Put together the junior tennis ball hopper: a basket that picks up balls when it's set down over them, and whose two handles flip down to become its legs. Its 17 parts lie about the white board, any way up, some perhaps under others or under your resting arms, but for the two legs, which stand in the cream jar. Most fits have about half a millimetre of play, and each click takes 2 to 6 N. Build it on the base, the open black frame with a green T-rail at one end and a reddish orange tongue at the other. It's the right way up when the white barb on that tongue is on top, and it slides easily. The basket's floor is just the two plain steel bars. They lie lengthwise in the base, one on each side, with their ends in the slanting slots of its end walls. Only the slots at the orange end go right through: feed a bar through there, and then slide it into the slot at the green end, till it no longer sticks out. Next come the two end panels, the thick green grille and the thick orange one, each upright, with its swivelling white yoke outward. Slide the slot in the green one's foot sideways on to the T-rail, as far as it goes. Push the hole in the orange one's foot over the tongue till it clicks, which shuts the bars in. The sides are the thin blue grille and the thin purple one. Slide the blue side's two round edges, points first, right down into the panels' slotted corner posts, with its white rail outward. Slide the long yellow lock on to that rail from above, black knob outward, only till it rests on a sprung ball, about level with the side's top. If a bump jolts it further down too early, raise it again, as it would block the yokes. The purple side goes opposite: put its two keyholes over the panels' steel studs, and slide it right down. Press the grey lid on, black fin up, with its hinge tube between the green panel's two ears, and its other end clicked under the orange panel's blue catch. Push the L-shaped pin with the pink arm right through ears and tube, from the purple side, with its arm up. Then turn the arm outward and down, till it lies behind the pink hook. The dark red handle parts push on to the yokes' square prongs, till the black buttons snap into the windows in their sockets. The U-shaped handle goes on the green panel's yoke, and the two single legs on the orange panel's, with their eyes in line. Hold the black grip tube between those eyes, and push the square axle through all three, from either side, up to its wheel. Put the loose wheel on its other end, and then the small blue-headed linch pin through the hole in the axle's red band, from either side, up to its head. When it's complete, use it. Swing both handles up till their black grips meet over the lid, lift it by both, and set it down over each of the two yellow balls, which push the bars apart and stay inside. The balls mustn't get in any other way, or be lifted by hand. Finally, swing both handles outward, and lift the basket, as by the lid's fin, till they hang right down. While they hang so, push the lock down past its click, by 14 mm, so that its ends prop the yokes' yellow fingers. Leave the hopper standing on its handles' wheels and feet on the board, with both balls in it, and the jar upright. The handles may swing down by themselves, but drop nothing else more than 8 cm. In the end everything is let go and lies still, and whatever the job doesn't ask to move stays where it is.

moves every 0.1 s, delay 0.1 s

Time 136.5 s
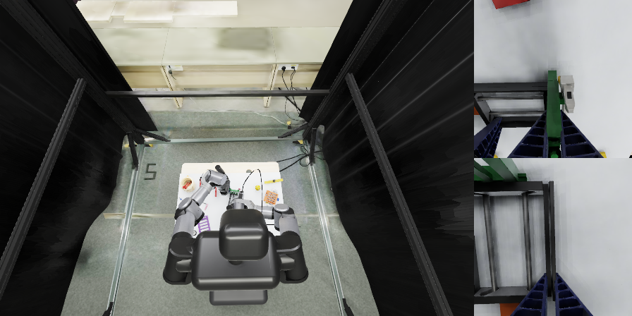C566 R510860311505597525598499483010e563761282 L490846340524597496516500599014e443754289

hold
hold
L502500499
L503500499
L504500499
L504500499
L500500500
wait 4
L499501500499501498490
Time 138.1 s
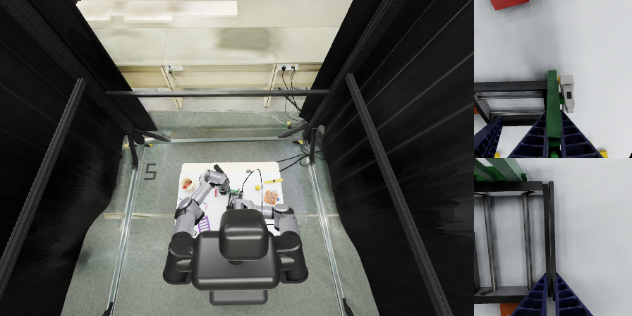C566 R509859311504597525599500483010e562761282 L490846340526597495517500598014e443753290

hold
L500499501
L499499502
hold
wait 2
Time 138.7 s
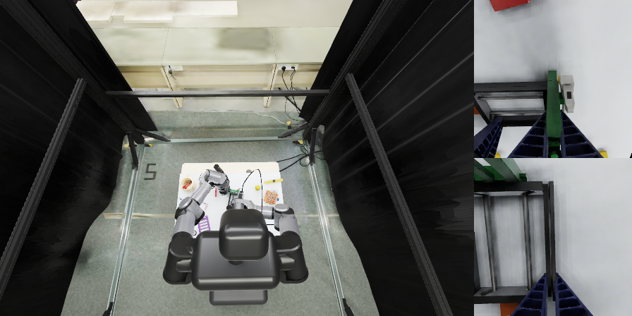C566 R509859311505597525599500483010e562761282 L489846340525597495518500598014e444753290

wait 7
L503500500
L505500500
L505500499
L506500499
L508500498
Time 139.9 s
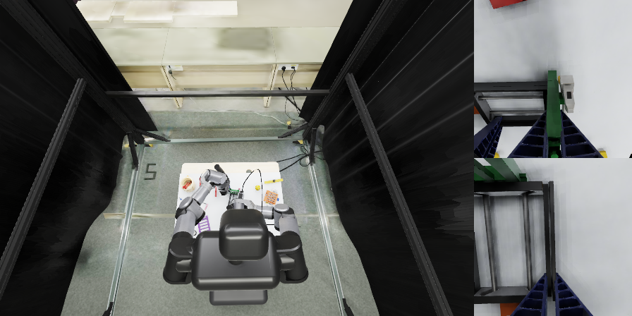C566 R509859312505597525598499483010e563761282 L490846340525597495517501598014e445753290

L507500498
L507500498
L509500498
L509500498
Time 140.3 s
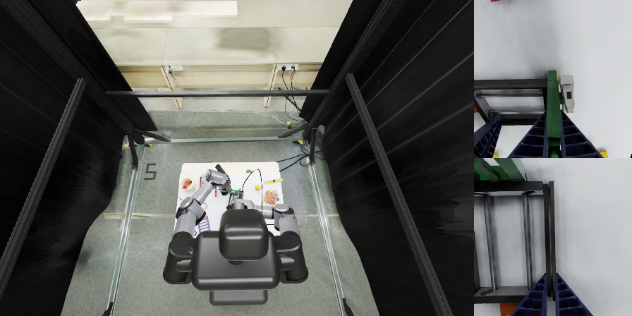C566 R509859312505597525598499483010e563761282 L492846340525597495517500598014e445753290

L506500499e498498501
L502500499e496498501
hold
hold
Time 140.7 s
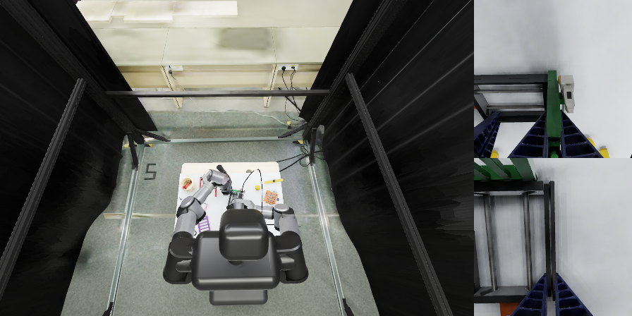C566 R509859312505597525598500483010e563761282 L493846340525597495518500598014e446752291

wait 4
L502500500
L502500500
L503500499
L503500500
L504500500
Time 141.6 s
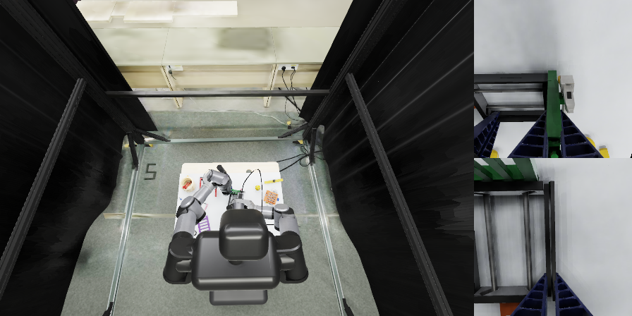C566 R509859311505597525598500483010e562761282 L494846340525597495517500598014e446752291

L504500500
L504500500
L504500499
L500500500
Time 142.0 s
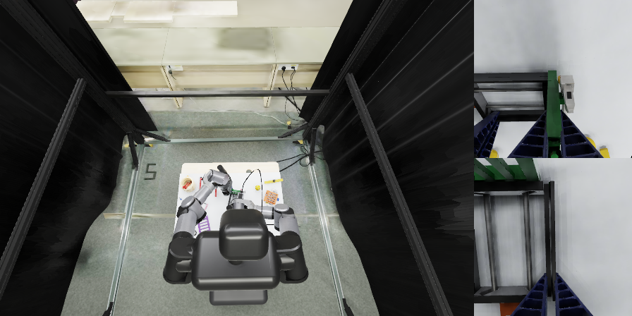C566 R509860311505597525598499483010e562761282 L494846340525597495517501598014e446752291

hold
hold
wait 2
R501500501500500500514
R501500501500500500510
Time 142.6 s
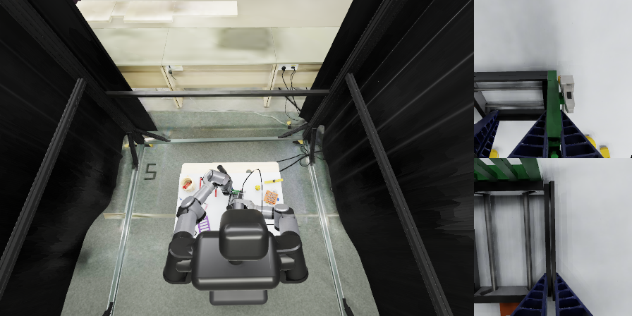C566 R509859311505597525599500483010e562761282 L494846339525597495518500598014e446752291

R501500501500500500507
R502500502
R503500502
R503500502
R503500502
R503500502
R503500502
R503500502
R503500502
R502500502
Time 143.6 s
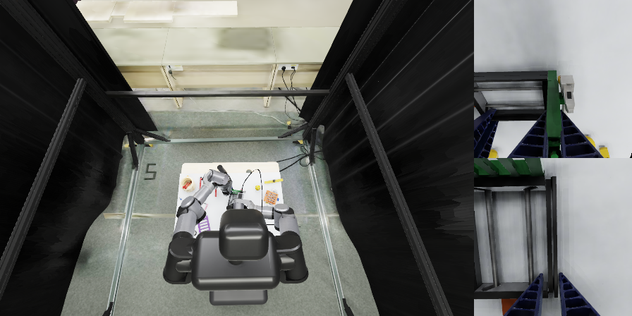C566 R509859311504597525599500483020e563761282 L494846340525597495518500598014e446752291

hold
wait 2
R500495500
R500490498
R498482497
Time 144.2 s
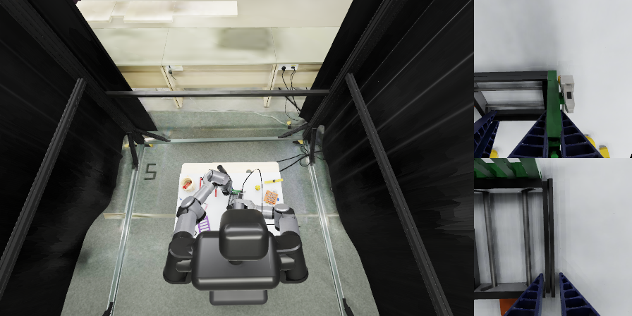C566 R509858311505597525599500483020e563761282 L494846340525597495518500598014e446752291

R498477495
R499479496500496500517
R503484498499493500517
R510491502498488499526
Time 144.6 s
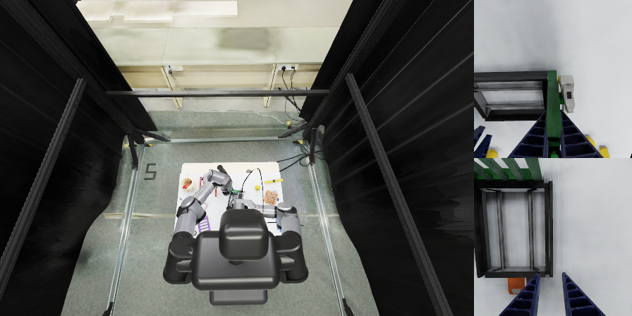C566 R510851309504597525599499486031e567759284 L494846340525597495518500598014e446752291

R516495505497483498518
R522496507497482498527
R525496509497483499519
R529496509497483499527
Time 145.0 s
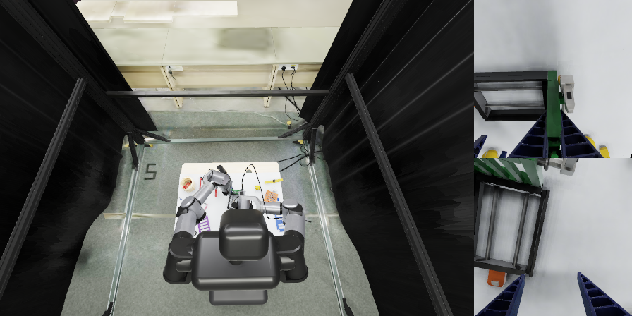C566 R517848311501598521599497510064e574754287 L494846340525597495518500598014e446752291

R532496510497482498519
R533496510497483498527
R533495511497484499518e523486498
R522497507498490499510e515492497
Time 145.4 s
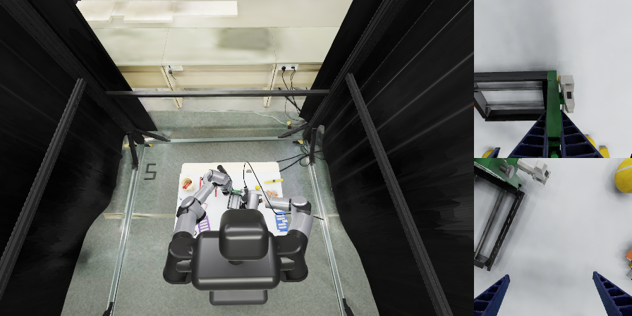C566 R530847316498599516593495536098e584747289 L494846340525597495518500598014e446752291

R522497507498491499500
R528497508497486499500
R526497510499491498500
R524497508498490499500
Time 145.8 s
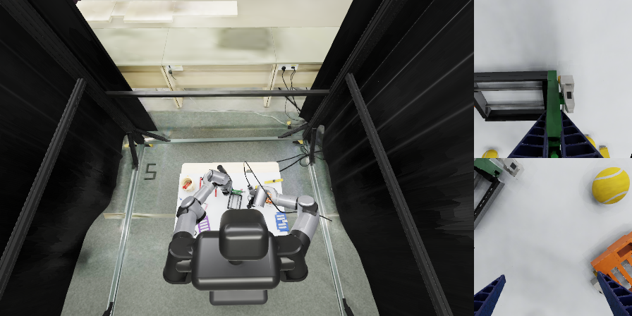C566 R540845320498599513586495551103e590742289 L494846340525597495518500598014e446752291

R529496508497485499500
R526497509499491498500
R523497507498490499500
R529497508497484499500
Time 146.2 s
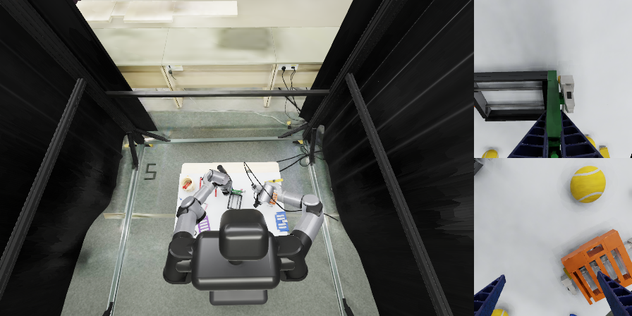C566 R550844323497600509575496566103e594737289 L494846340525597495518500598014e446752291

R524497509499491498500
R519498507498491499500
R521497506497486499500
R520497507499492498500
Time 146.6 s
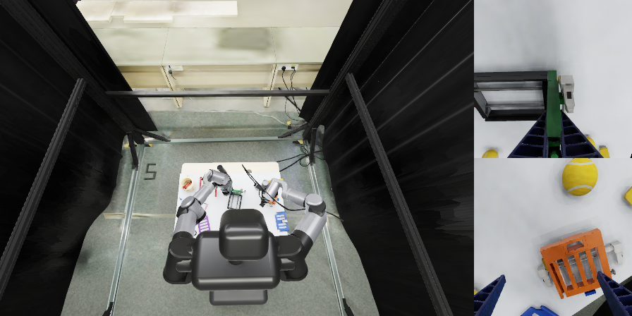C566 R559843326497600505561498579103e597734289 L494846340525597495518500598014e446752291

R514498505498491499500e502500498
R514499504498488499500e502500498
R514499504498491499500
R511501502498491499500
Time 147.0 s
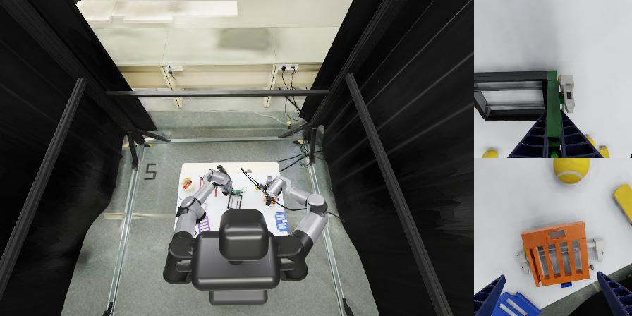C566 R566842328499600502548499588103e598733289 L494846340525597495518500598014e446752291

R509503503499492499500
R507504502498493499500
R503503501499496500500
R501504501
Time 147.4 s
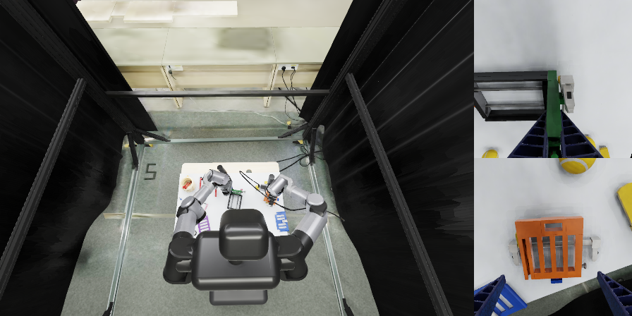C566 R569843330500600500538500592103e597733289 L494846340525597495518500598014e446752291

R500506499500499500500
R501508499
R500506499
R500503499
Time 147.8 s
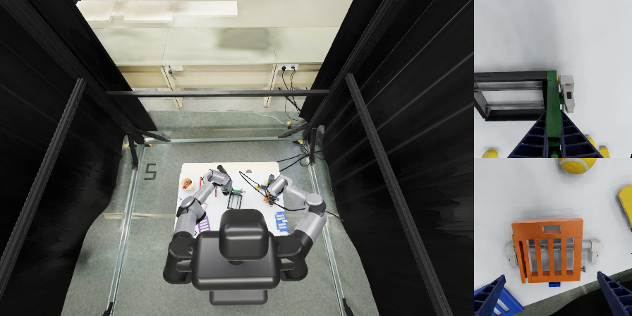C566 R569845330500600500537500593103e596734289 L494846340525597495518500598014e446752291

hold
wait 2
R500503499
R500506498
R500507498
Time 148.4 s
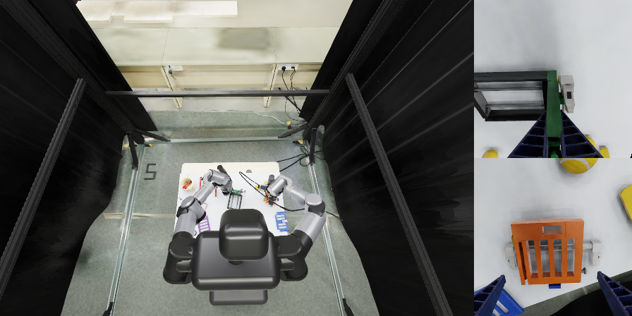C566 R569846330500600500537500593103e596734289 L494846340525597495518500598014e446752291

R500508498
R500506499
R501506499
R500506499
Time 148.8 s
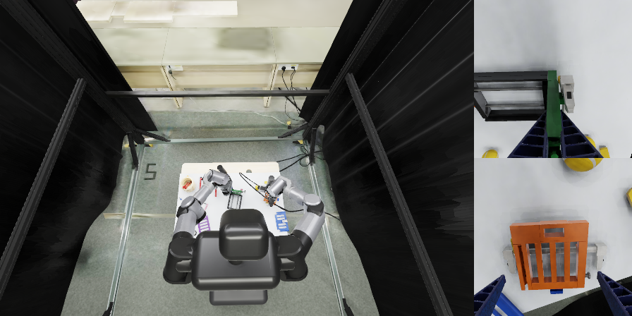C566 R569849329500600500537500593103e595736289 L494846340525597495518500598014e446752291

R500506499
R500506499
R501507499
R501506499
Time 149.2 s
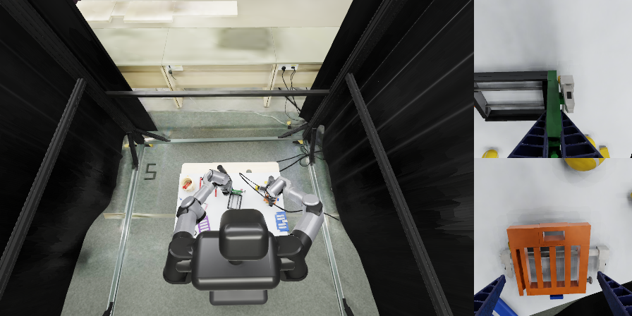C566 R569851329500600500537500593103e594737289 L494846340525597495518500598014e446752291

R500506500
R500507500
R500506499
R501505499
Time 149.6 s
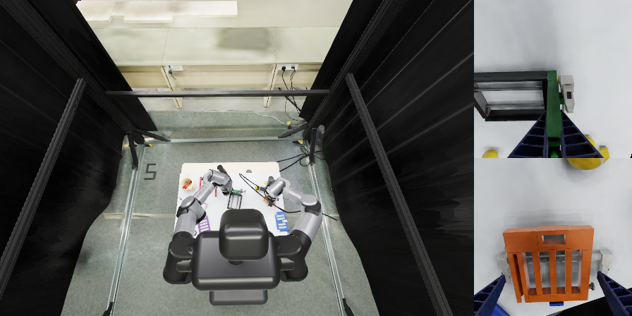C566 R569854329500600500537500593103e592739289 L494846340525597495518500598014e446752291

R500506499
R500506499
R500505499
R500503499
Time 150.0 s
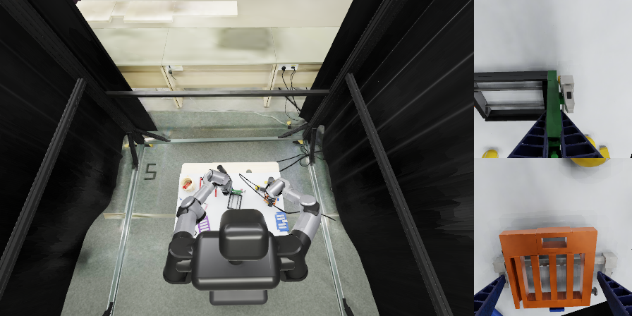C566 R570856329500600500537500593103e591740289 L494846340525597495518500598014e446752291

R500502499
hold
hold
R500500500
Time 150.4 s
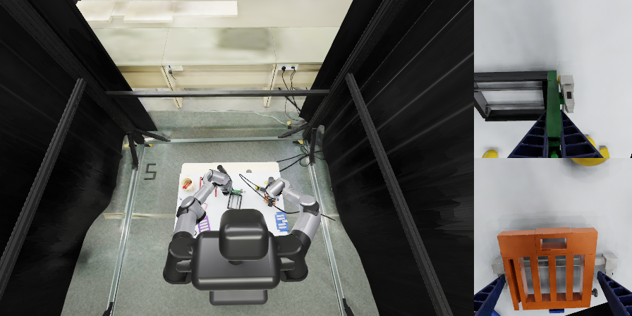C566 R570856329500600500537500593103e591741289 L494846340525597495518500598014e446752291

hold
hold
hold
hold
R500499500
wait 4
R500500500500500500460
R500500500500500500460
R500500500500500500460
R500500500500500500460
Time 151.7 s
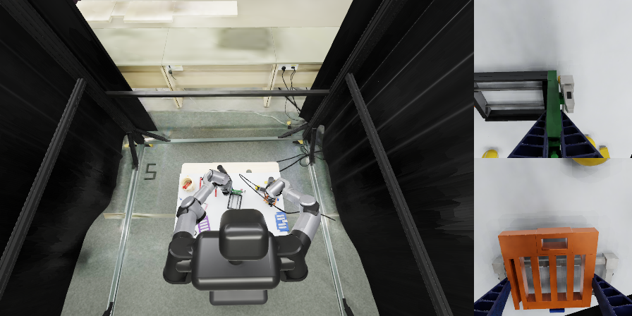C566 R570856329500600500537500593086e591741289 L494846340525597495518500598014e446752291

R500500500500500500460
R500500500500500500460
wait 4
L500500500500500500517
L500500500500500500517
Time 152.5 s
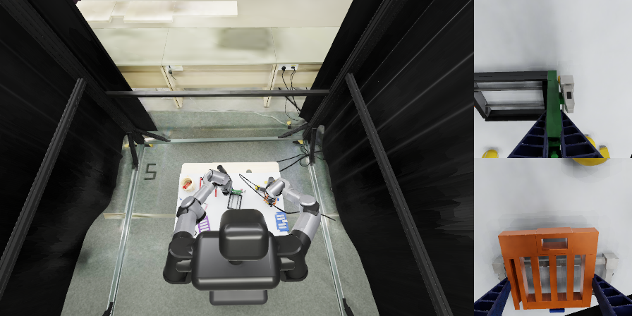C566 R570856329500600500537500593086e591741289 L494846340525597495518500598015e446752291

L500500500500500500513
hold
hold
hold
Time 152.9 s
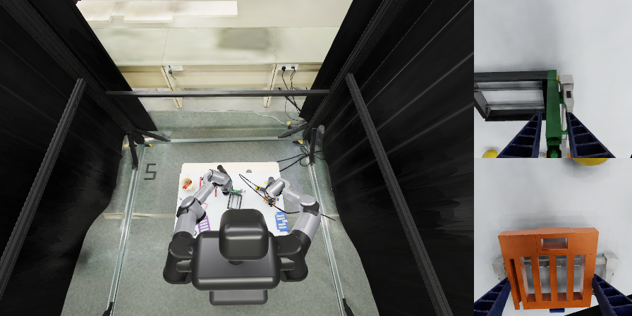C566 R570856329500600500537500593086e591740289 L494846340525597495518500598029e446752291

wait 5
R500495500 L499495500
R500490500 L498490500
R499482501 L494483502
R498477501500501500490 L493478502
R494481502498506501490 L491473498500498500500
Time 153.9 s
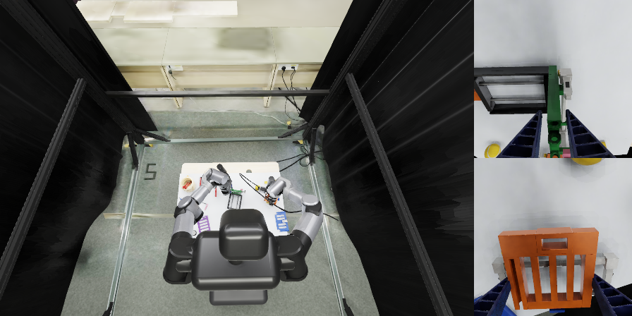C566 R570852329500600500537500593086e593738289 L493842340525597495517501598029e443752291

R490487500495510502490 L490470493499497499500
R487490500494514501490 L491474490497493497500
R484492500494516501490 L494479489494487495500
R479492499493516502490 L494484489493485494500
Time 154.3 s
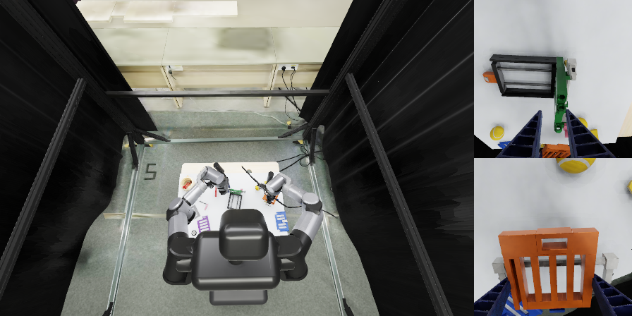C566 R566846328498600492552508585086e592736291 L489830337528596494508504600029e431752288

R478491499493516502490 L495486491493485494500
R475489499493516502490 L496488491493484495500
R473488498493516501490 L496488491493484495500
R470488498493516501490 L496488490493484494500
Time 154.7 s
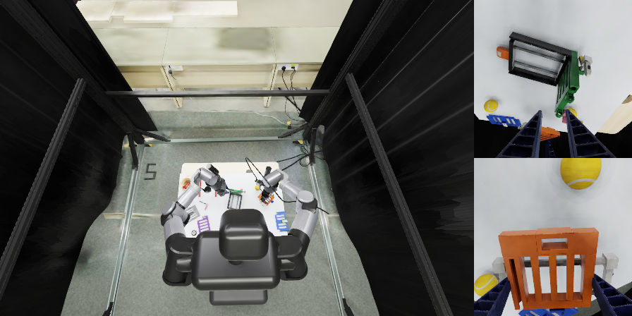C566 R556842326493598482571518568086e586737295 L488824333538592492485515598029e423754284

R469487497492516502490 L496488490493484494500
R468487496492516502490 L497489490494484494500
R467486497493516502490 L497489490494484495500
R466486496493516502490 L497489490493484495500
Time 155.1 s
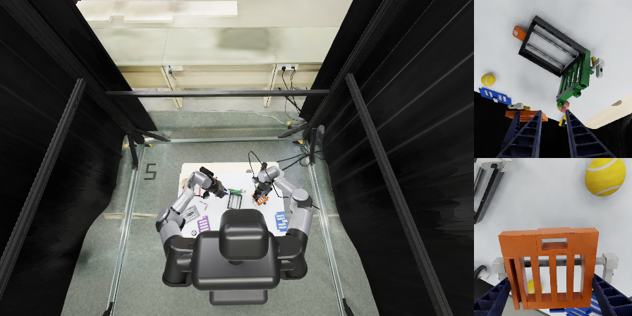C566 R544837323486595473585526546086e580738297 L487819329547588494463526589029e417757277

R466486496493516502490e488506502 L498489491493484494500
R479491498496509501490e492506500 L498493494496491496500
R479492497496509501490 L498494494497491497500
R472489495493514501490 L498491492495486496500
